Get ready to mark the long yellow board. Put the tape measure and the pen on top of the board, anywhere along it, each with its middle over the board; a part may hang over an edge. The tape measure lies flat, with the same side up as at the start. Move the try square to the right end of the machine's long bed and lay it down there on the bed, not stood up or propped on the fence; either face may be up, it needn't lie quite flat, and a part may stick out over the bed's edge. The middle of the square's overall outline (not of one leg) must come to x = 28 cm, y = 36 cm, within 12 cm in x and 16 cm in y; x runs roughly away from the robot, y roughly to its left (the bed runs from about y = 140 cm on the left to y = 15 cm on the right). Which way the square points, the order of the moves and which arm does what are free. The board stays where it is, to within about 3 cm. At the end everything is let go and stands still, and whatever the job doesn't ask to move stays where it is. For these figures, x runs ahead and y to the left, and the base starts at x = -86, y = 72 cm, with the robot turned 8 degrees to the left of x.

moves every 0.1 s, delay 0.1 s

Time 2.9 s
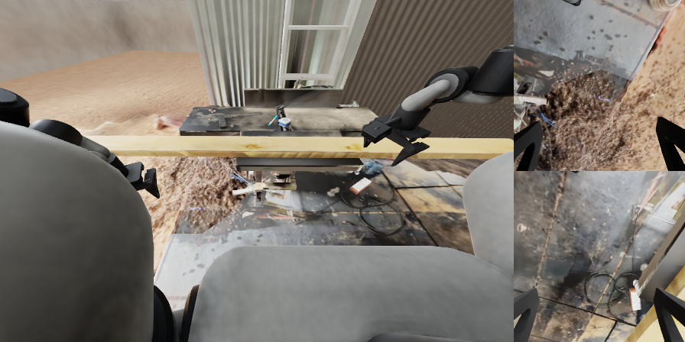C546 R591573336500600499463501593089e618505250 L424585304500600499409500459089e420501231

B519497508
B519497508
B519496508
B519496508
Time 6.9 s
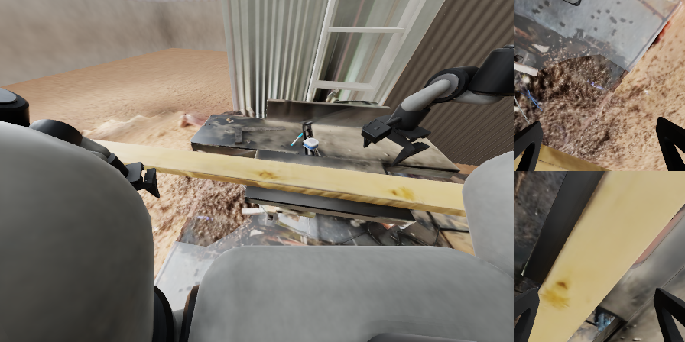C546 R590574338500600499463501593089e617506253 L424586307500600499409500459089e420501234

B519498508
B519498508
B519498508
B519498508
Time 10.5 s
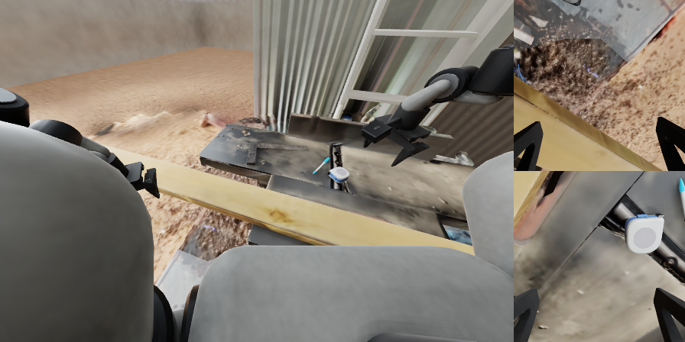C547 R587573331500600499462501593089e615506246 L421586298500600499409500458089e418501225

B519497508
B519498508
B519498508
B519498507
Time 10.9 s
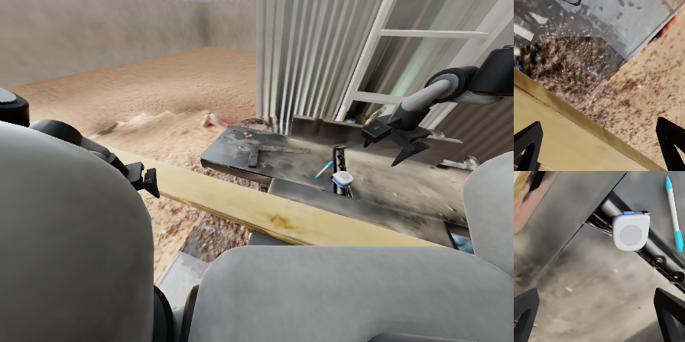C545 R591575335500600499463501593089e618507249 L424588303500600499409500459089e420503230

B519498508
B519497508
B519497508
B519497508
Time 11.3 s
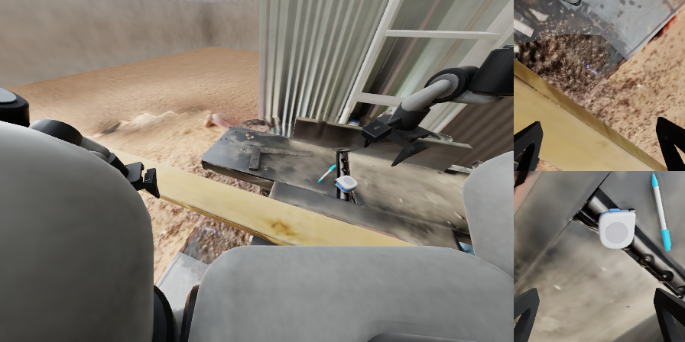C546 R590572335500600499464501593089e617505249 L424585304500600499409500459089e419500232

B515498505
B510499503
B505500501
hold
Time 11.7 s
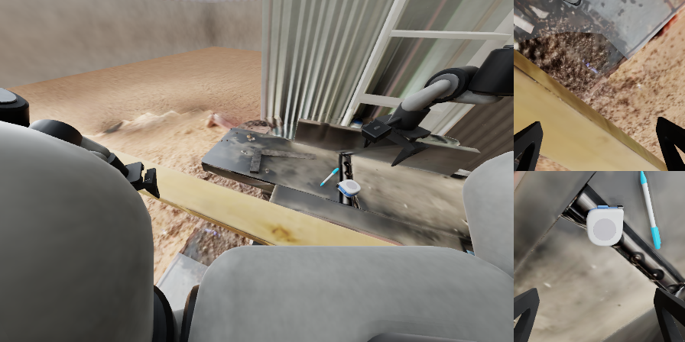C546 R589576337500600499463501593089e616509251 L422589304500600499409500459089e419504232

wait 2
R499511500
R498522501500499501500
R495539502
R493549502
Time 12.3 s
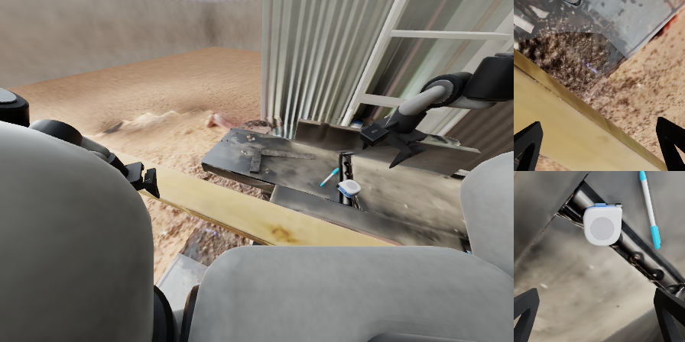C546 R589581338501600501463500593089e617511253 L422589304500600499409500459089e419504232

R492556501498498501500
R492556500
R492545500
R493534501
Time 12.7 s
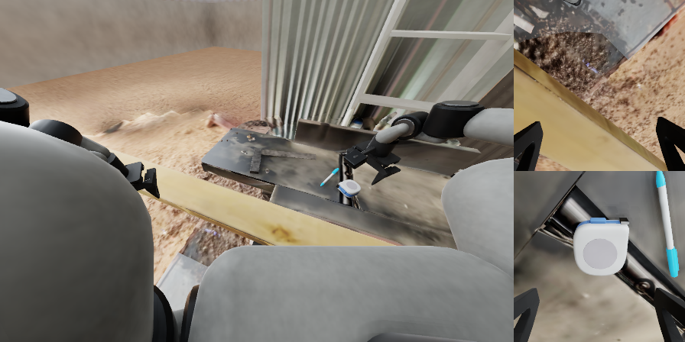C546 R588601338501600498461502592089e621524258 L422589304500600499409500459089e419504232

R495517501
R498506501
hold
hold
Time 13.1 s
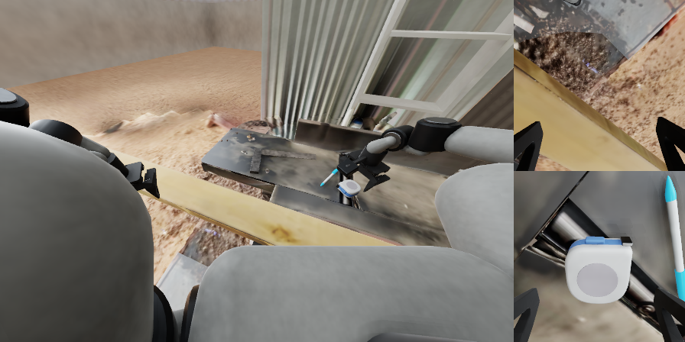C546 R586608338499600498461502592089e622531259 L422589304500600499409500459089e419504232

hold
R500512501501502500500
R501525501501504500500
R499531499
R498528499
R500520500
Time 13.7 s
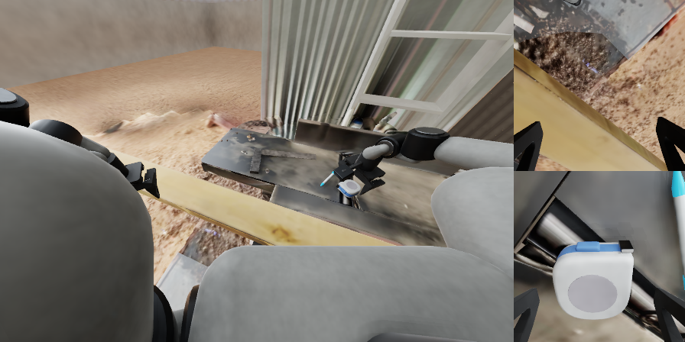C546 R586615339501600500463500593089e622536260 L422589304500600499409500459089e419504232

R499516499
R499509499500500500460
R500505499500500500460
R500502500500501501460
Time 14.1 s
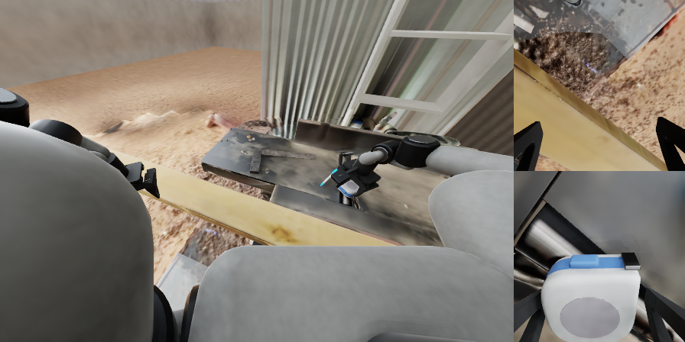C546 R586619339500600500463500593067e622540260 L422589304500600499409500459089e419504232

R500502500500501501460
R500502500500500500460
R501502499500500500460
R500495499
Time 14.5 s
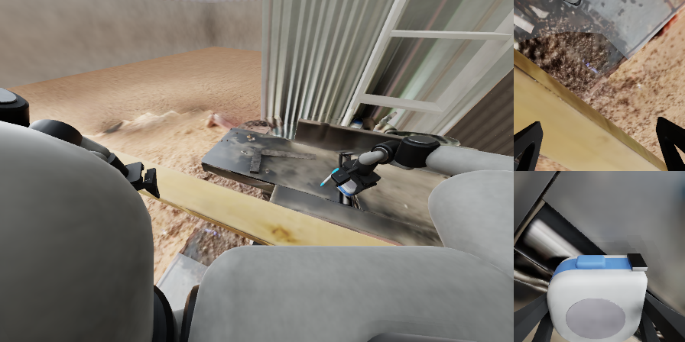C546 R586619339500600500463500593060e622540260 L422589304500600499409500459089e419504232

R500487499
R500472496
R501459496
R501461492
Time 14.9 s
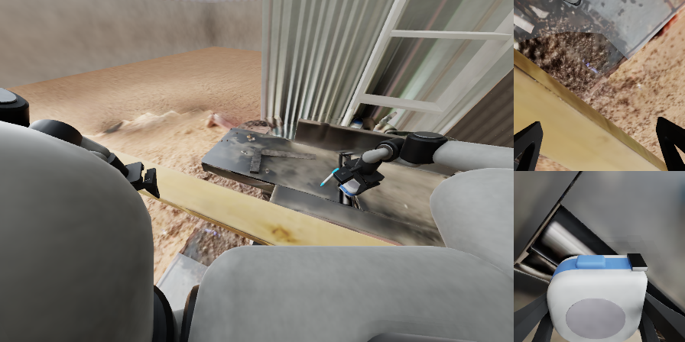C546 R586614337499600498465501594060e622534259 L422589304500600499409500459089e419504232

R503470487
R500485489
R500493496
R498498500
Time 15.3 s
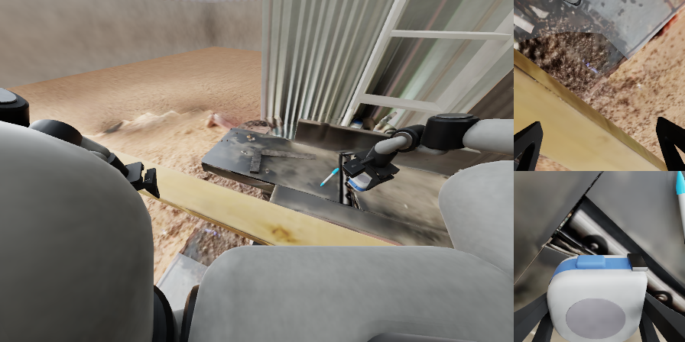C546 R588605334500600499465501594060e619519256 L422589304500600499409500459089e419504232

R497498501
R497498501
R497498500
R498499499
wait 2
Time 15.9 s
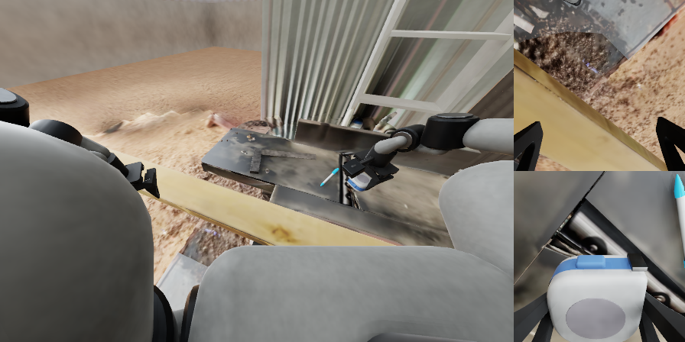C546 R587604334500600500464500593060e619518256 L422589304500600499409500459089e419504232

hold
R501499488500497500490
R502499476500494500490
R506498457499490499490
R508496448500488499490
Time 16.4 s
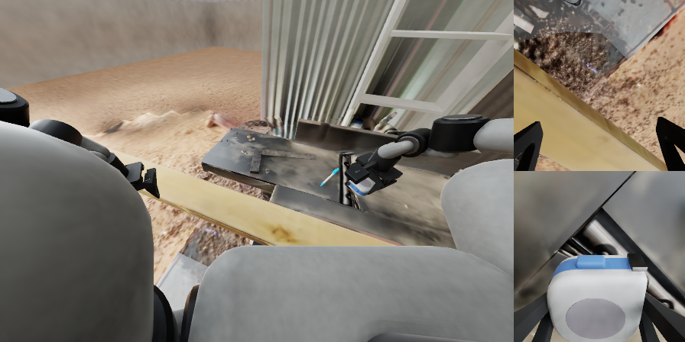C546 R586604327499600500457499591060e616511252 L422589304500600499409500459089e419504232

R511495441500486498490
R513494441501486497490e481481447
R507493443502485498490
R507489450504485499490
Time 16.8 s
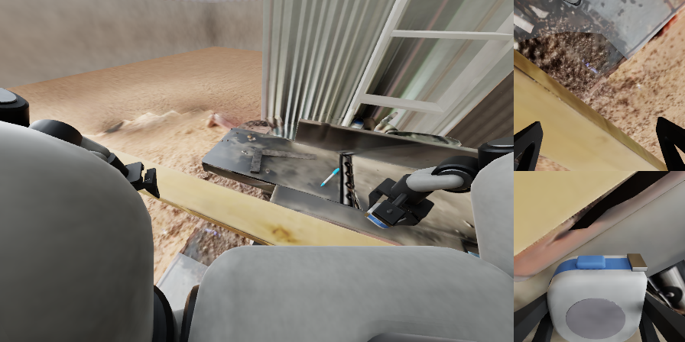C546 R588605300498600497440502580060e607497236 L422589304500600499409500459089e419504232

R512491447503486498490
R510494443502486498490
R508502453501490499490
R508508466501494499490
